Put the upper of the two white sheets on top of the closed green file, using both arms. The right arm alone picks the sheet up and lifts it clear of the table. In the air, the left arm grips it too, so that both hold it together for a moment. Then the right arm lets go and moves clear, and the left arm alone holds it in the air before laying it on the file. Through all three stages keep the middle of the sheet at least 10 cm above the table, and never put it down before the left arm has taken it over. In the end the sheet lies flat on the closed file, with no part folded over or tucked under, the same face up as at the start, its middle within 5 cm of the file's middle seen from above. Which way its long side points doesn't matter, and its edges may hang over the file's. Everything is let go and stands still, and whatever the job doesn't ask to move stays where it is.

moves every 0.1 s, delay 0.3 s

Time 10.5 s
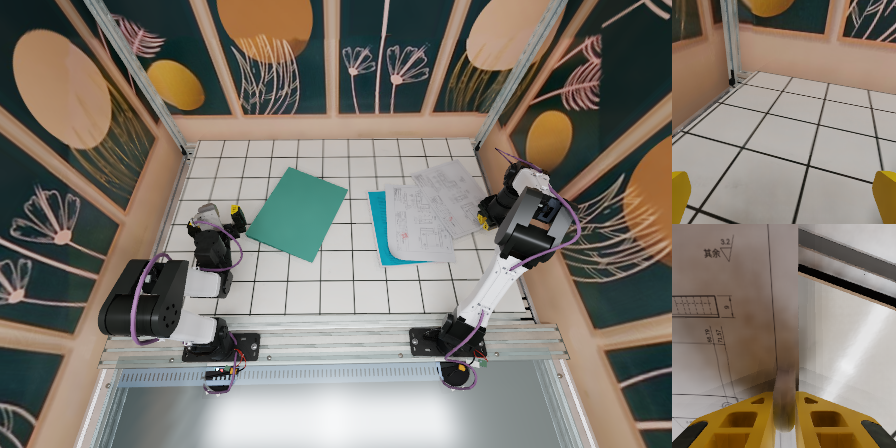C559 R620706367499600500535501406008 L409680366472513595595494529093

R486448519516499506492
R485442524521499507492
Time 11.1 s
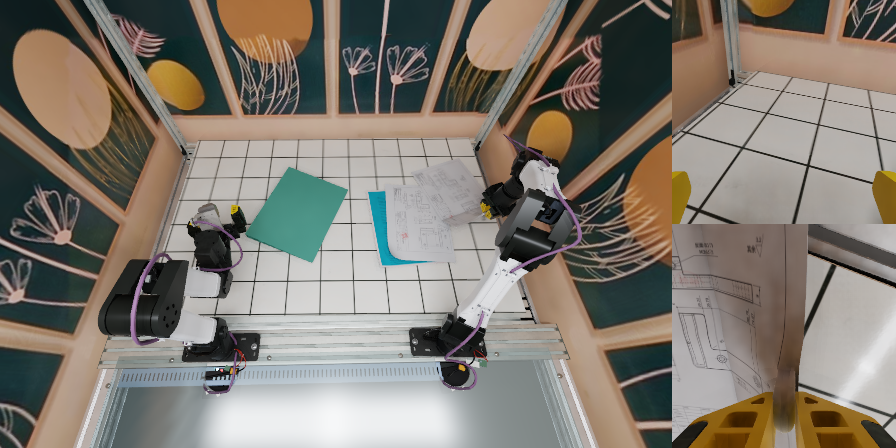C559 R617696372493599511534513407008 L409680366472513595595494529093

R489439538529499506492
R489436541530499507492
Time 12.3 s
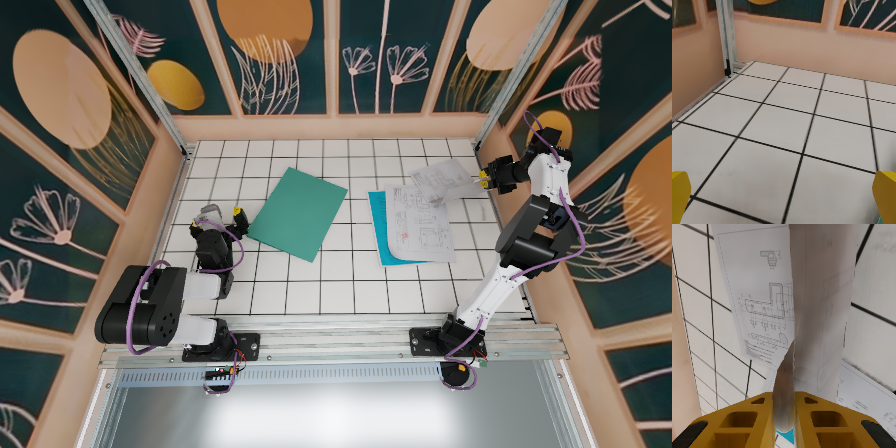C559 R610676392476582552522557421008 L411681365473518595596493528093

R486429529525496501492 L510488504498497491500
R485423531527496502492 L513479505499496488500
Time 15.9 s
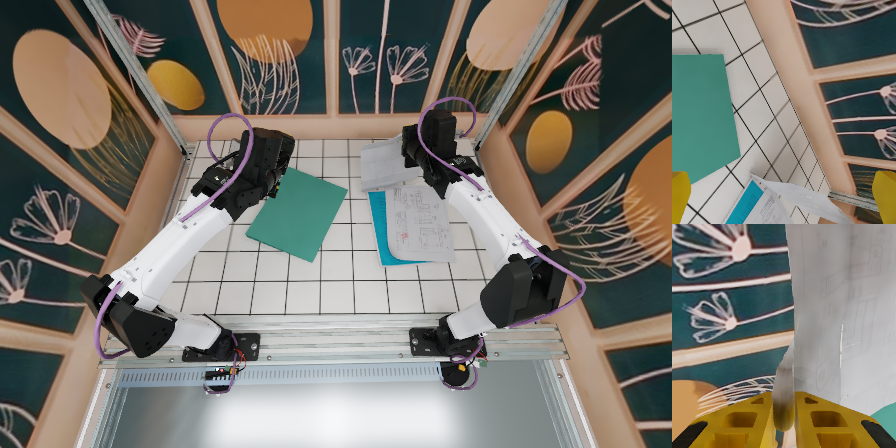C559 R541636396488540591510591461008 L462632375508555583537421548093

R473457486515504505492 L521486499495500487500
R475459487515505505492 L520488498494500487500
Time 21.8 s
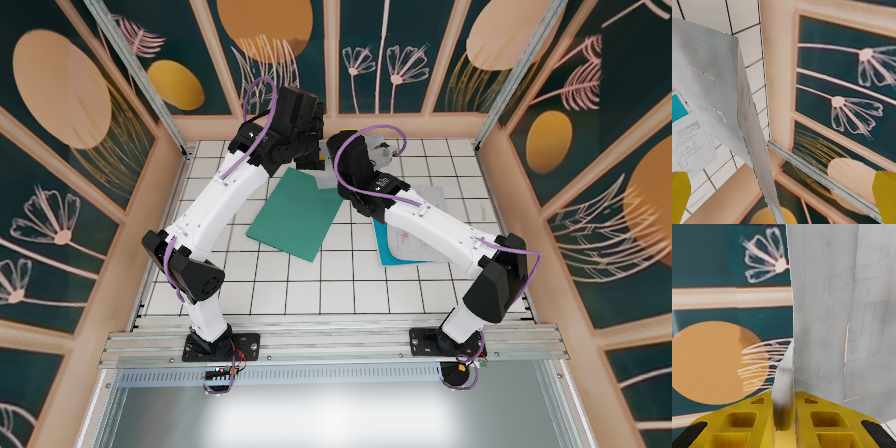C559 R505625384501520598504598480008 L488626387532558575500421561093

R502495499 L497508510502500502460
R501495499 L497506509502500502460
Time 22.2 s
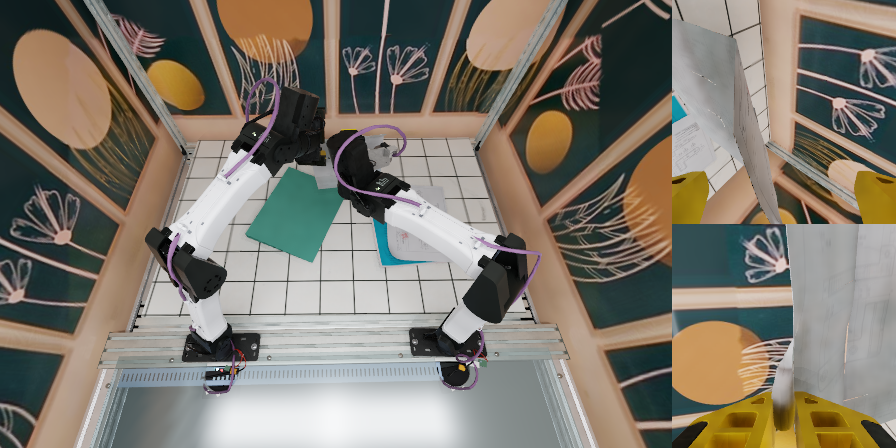C559 R505625384501520598504598480008 L488627389531558575500421561065

R501496499 L497507507501500502475
R501496499 L497507507501500502492
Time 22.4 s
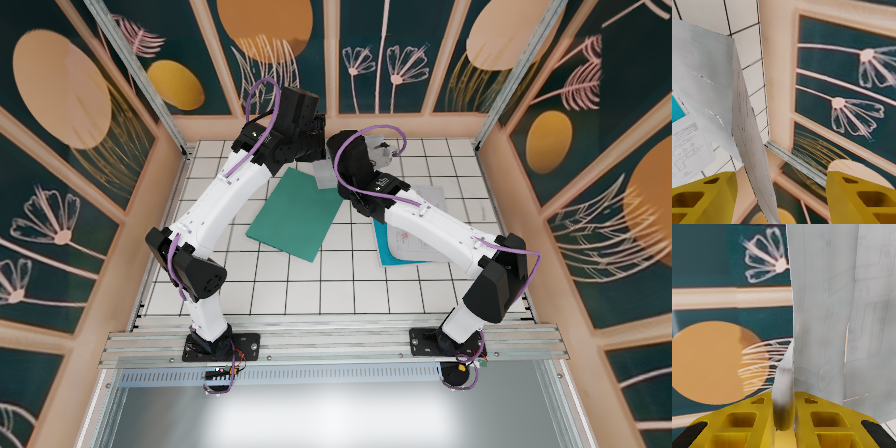C559 R505625384501520598504598480008 L488627389532558575500421561036

R502496499 L497507507501500502492
R502496499 L497507507501500502492
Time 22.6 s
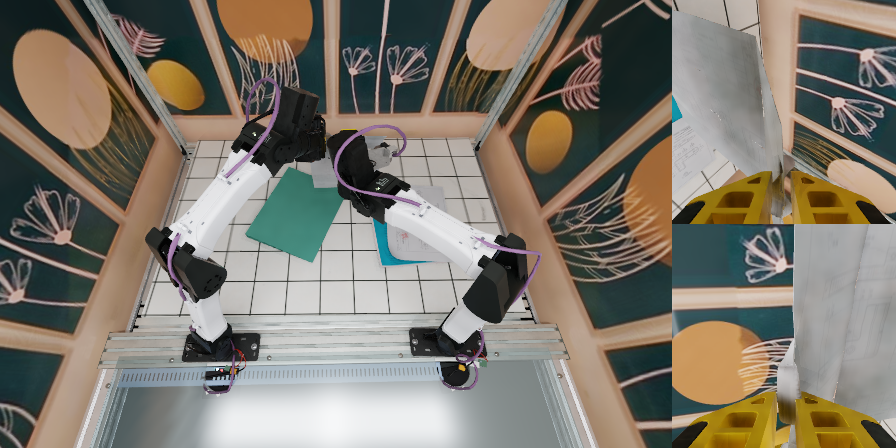C559 R505625384501520598504598480008 L488627389532558575500421561009

R502496499 L497507507
R501496499 L497507507
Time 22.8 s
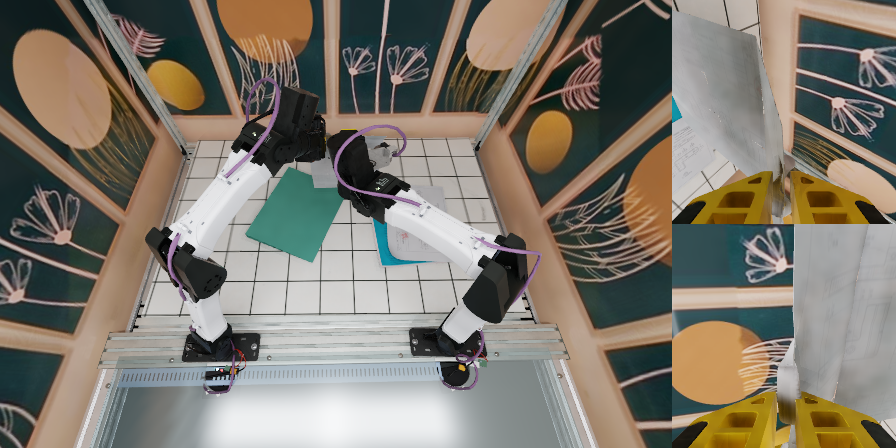C559 R505625384501520598504598480008 L488627389532558575500421561009

R501496499 L497507505
R501496499 L496508503
R501496498 L496508502
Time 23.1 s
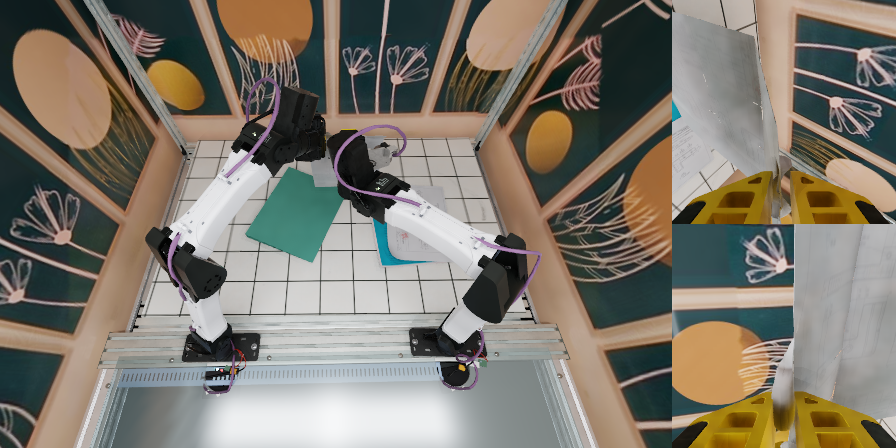C559 R505625384501520598504598480008 L488627390532557576500420560009

R501496498 L496508502
R501496498 L496509502
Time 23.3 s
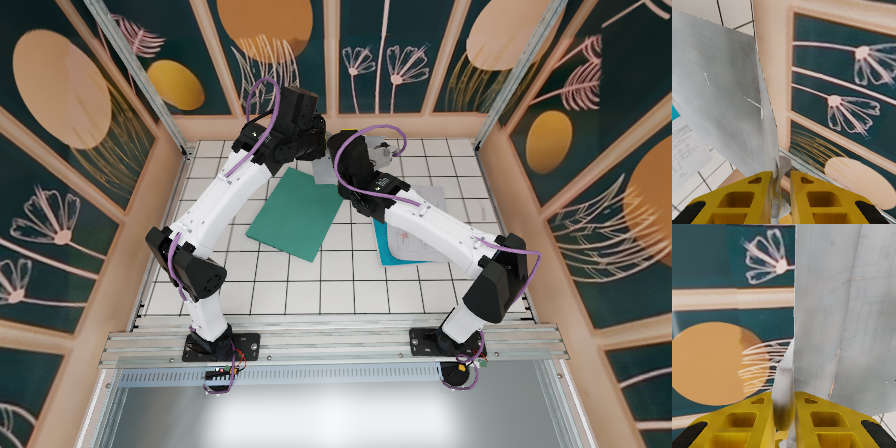C559 R505625384501520598504598480008 L488626390533556576500419559009

R500496498 L496509502
R501496499 L496509502
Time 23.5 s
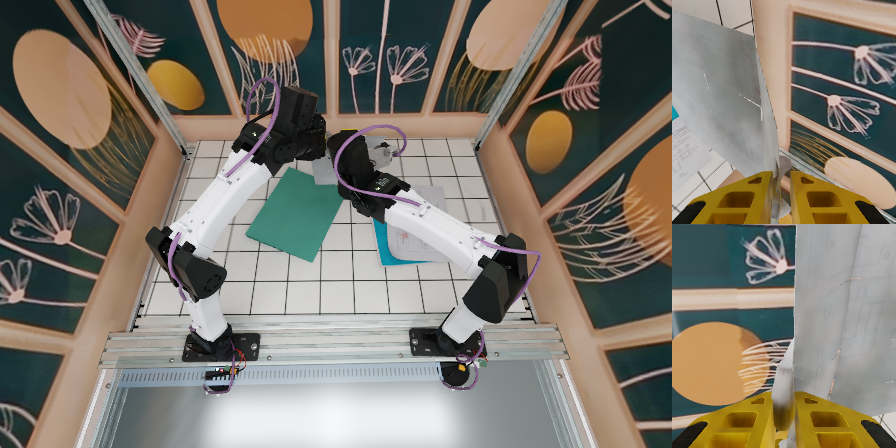C559 R505625384501519598504598480008 L489626390533556576500419559009

R500496499 L496509502498499502493
R500496499 L496509502498499502493
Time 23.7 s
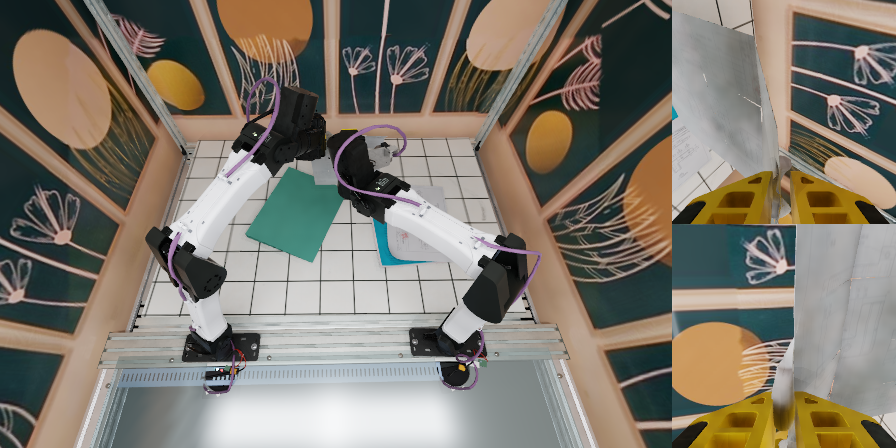C559 R505625384501519598504598480008 L489626390533556576500419559009

R500496498 L496509502498499502493
R500496498 L496509502498499503493
R500496499 L496509502498499503493
R500496499 L496508501498499503493
R500496498 L496508501498499502493
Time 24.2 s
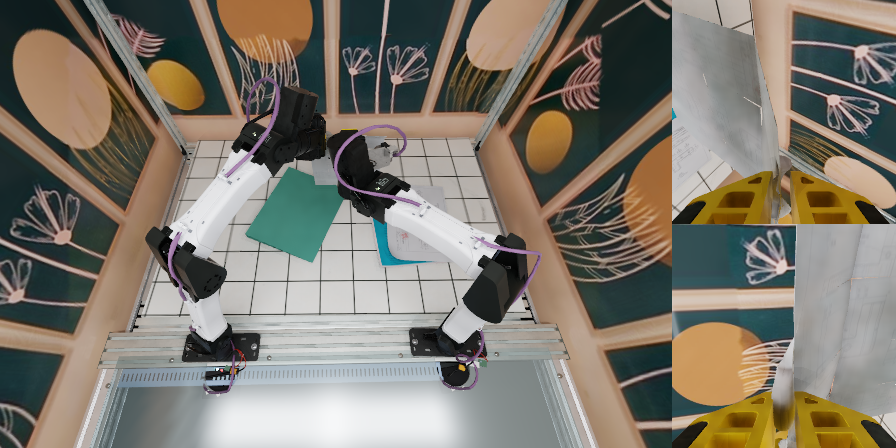C559 R505625384501519598504598480008 L489626390533556576500419559009

R500496498 L496508501498499502493
R500496499 L496508501498499502492
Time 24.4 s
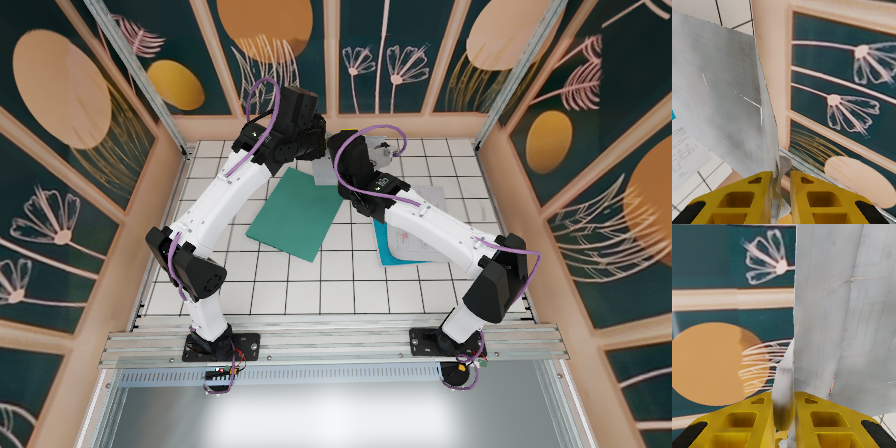C559 R505625384501519598504598480008 L489626390533556576500419559009

R500496499 L496508501499499502493
R500496499 L496508501499499502493
R500496498 L496508501498499503493
R499494498 L494507500498498503492
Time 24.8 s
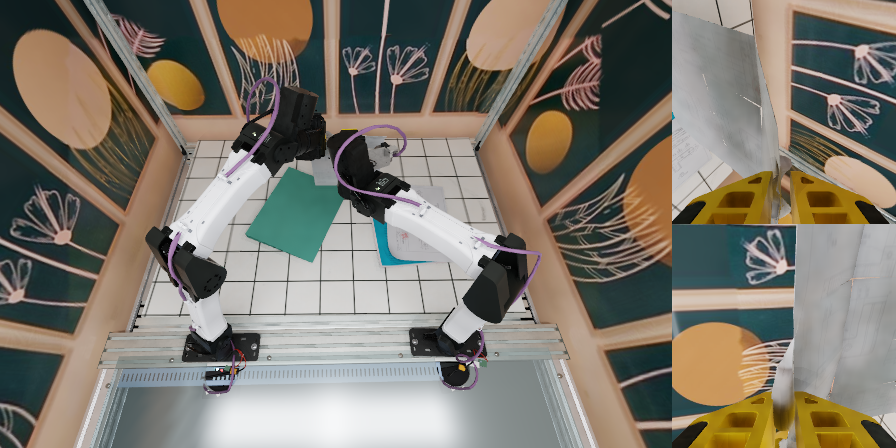C559 R505625384501520598504598480008 L489626390533556576500419559009

R499494498 L494506500498498503493
R499494498 L494506500498498503493
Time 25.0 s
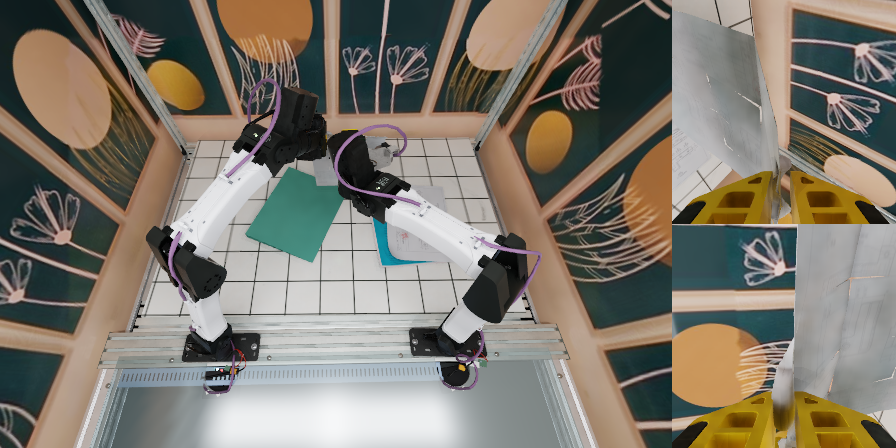C559 R505625384502520598505598480008 L489627391534555576500419559009

R498494498 L494506500498498503493
R498494498 L494506499498498503492
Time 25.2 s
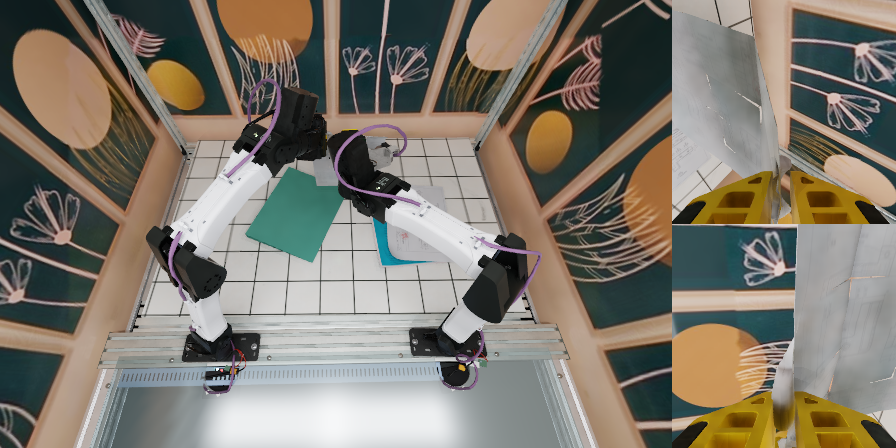C559 R505625384502520598505598480008 L489627391534555576500419559009

R498494498501499502539 L494506500498498503493
R499494498501499502539 L494506499498498503493
R499495498501499502527 L494505499498498503493
R499498499 L496500498
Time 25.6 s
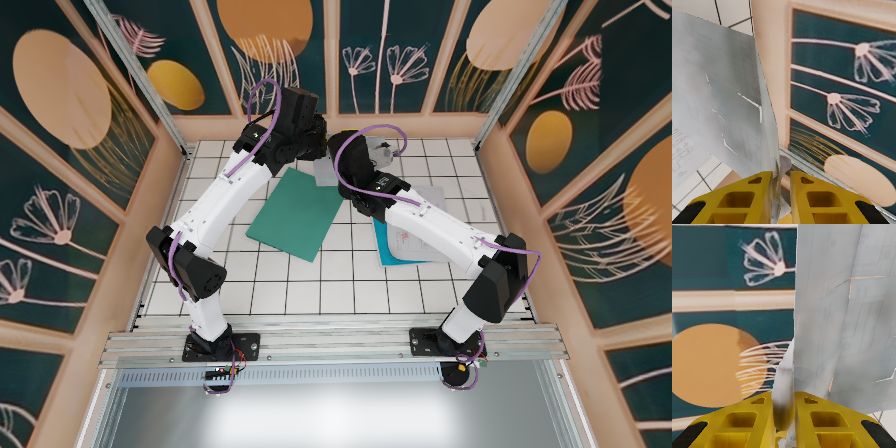C559 R505625384502520598504598480013 L489627391534555576500419559009

L498497497
L498496498
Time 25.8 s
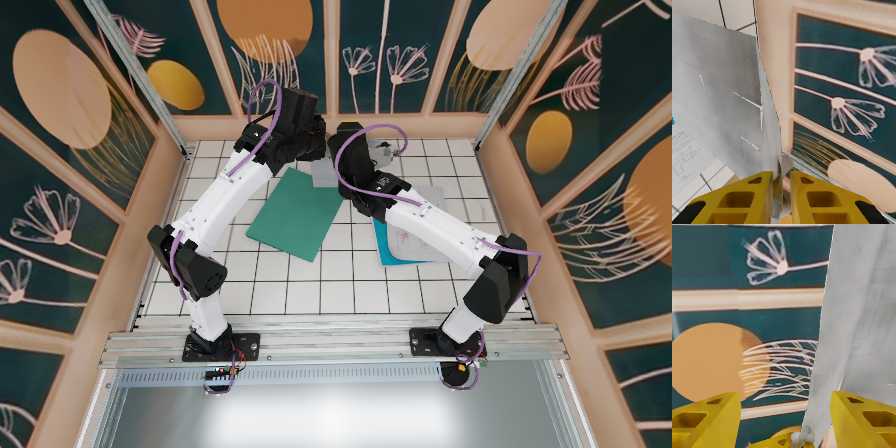C559 R505624384501519598504598481045 L488629391532557575501420560009

L498496498
R500501495 L498495498
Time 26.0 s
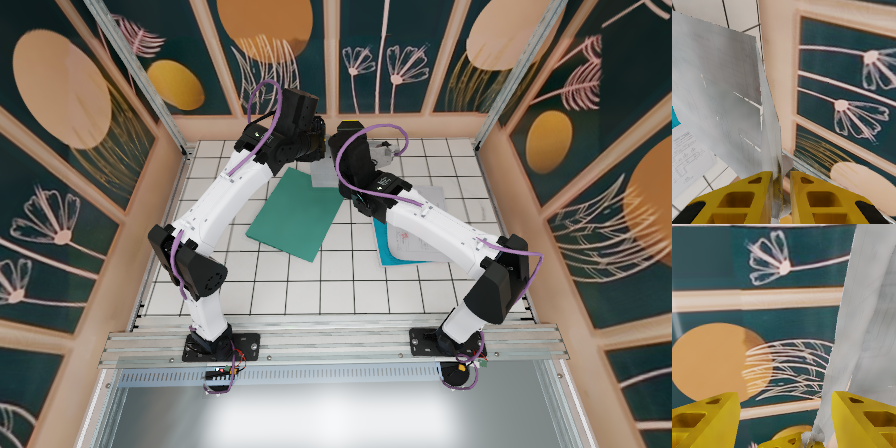C559 R505623384501519598503598481046 L488630391532558575501421561009

R502500491 L498495498
R508499482499499500507 L498495498
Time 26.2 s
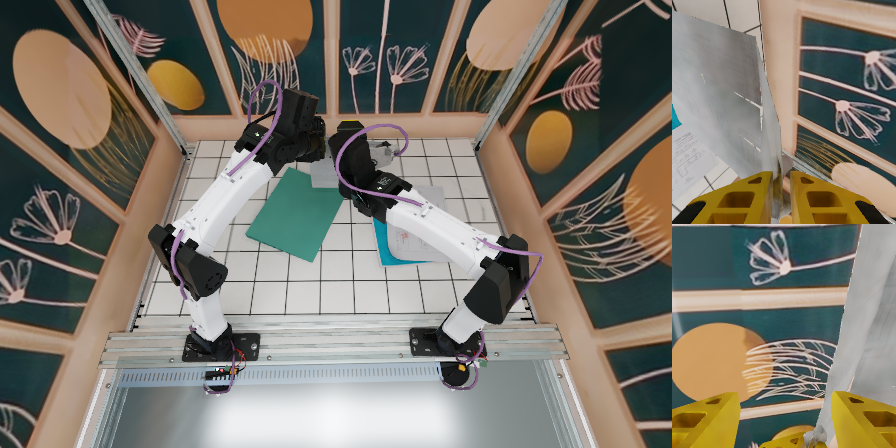C559 R505623384501519598503598481046 L488630391532558575501421561009

R515501474498499500507 L498495498
R527508472497500498510 L498495501502500500493
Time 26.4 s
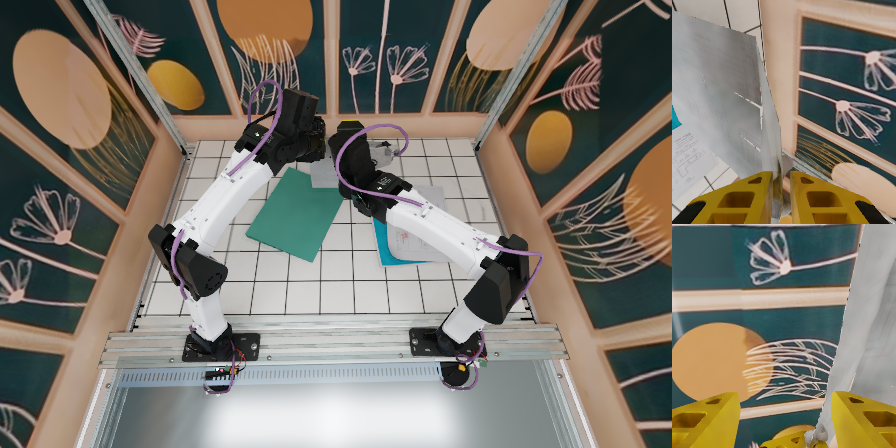C559 R505623383501518598503598482046 L488630391532558575501421561009

R535515474496501497507 L498494503503501499493
R530520483495502496500 L498494504503502499493
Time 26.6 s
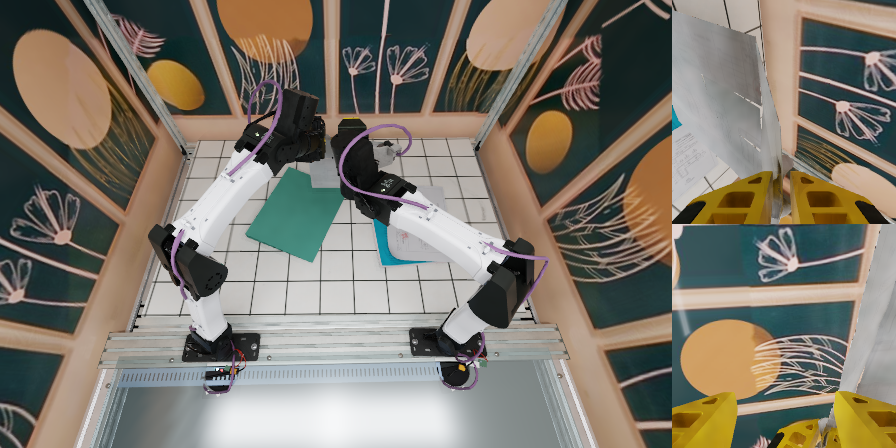C559 R506619380499516599501599484050 L488630391531558575501421561009

R532524490494502495505 L497494509505503498493
R535527494494501494505 L499492513507505497493
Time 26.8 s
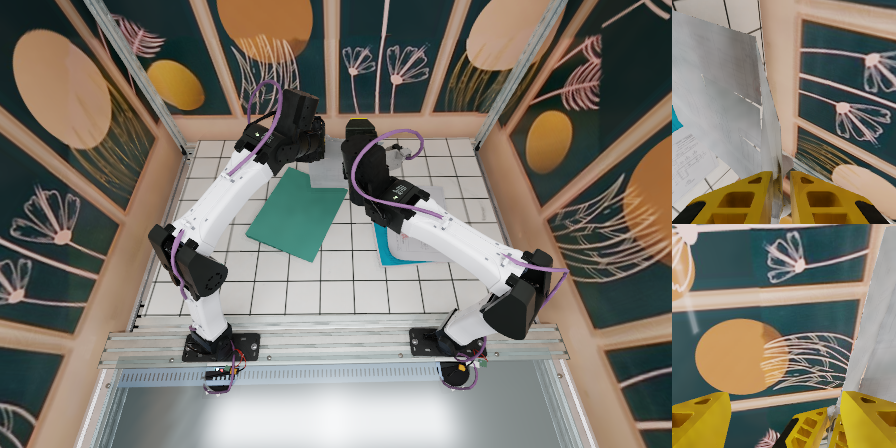C559 R510616375498515599499599485057 L487630391531558575502421561009

R541531494493501493500 L501490515509506496493
R543527493493500494506 L502486518511509495493
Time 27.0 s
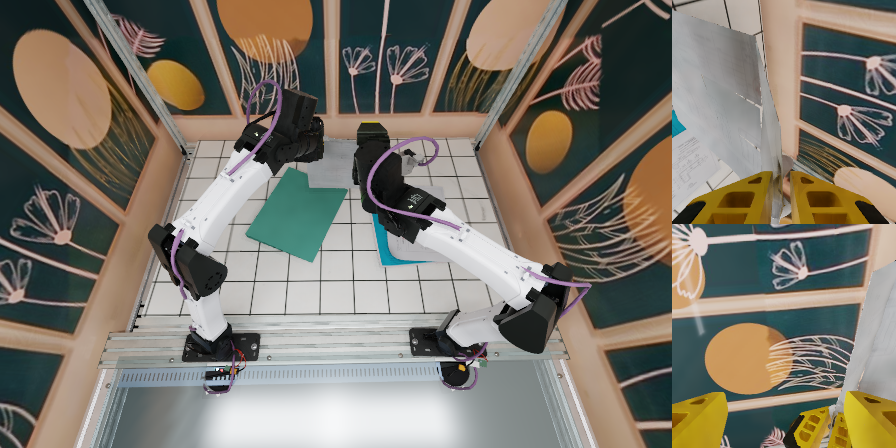C559 R515615371498513599498599487060 L486631392530559575503421561009

R540524492494498494505 L503483521513511494493
R538527493493497493500 L503481523514512493493
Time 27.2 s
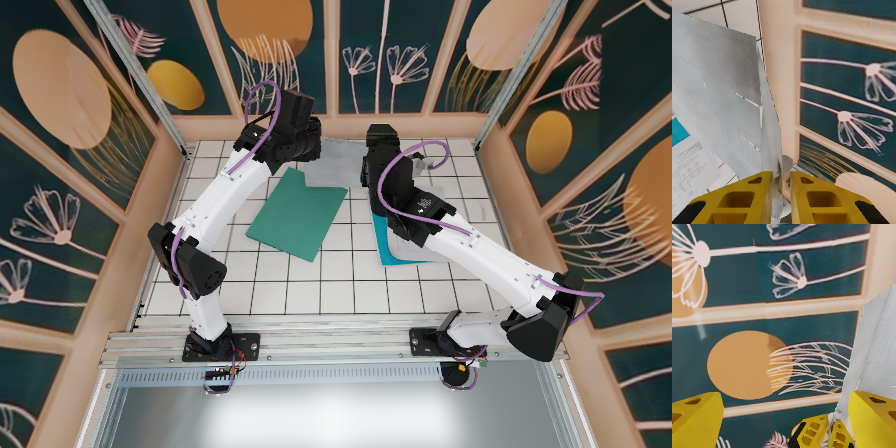C559 R521616370500514599497599486063 L484632394529558576504420560009

R537531493492497493500 L503480527515513493493
R536532493491496493500 L505481529517514493493
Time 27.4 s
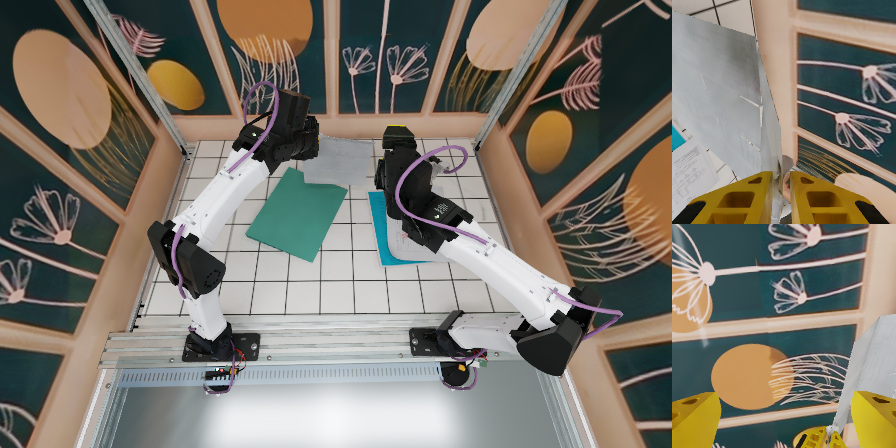C559 R529616368502513599496599487067 L483633397531556577505419558009

R527532495491496493500 L508484525515513493493
R519531496491495493506 L508488528515514494493
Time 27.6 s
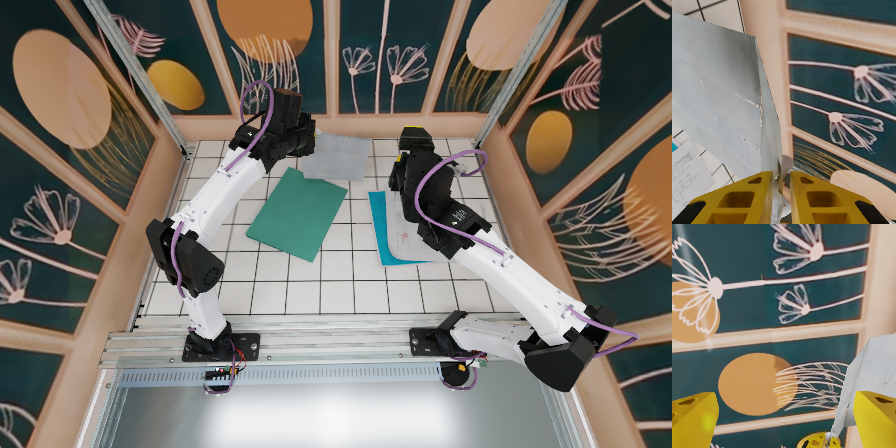C559 R537615366502512599496599489068 L481633401534553578505416554009

R512532498490495493506 L508487531516516494493
R505533501490495493500 L505485535519517493493
